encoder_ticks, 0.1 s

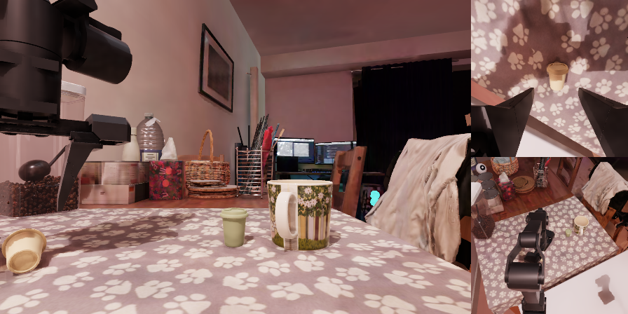R joints -29 89 56 -58 0 -66, 216 -122 68, -3 1 -100, 60 -80 -2, 58. Camera -43 -326 102, 100 -1 3, -1 -100 0
1717,3064,2684,1388,2053,1299,58

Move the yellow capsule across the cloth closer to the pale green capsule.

1719,3116,2634,1488,2052,1308,54
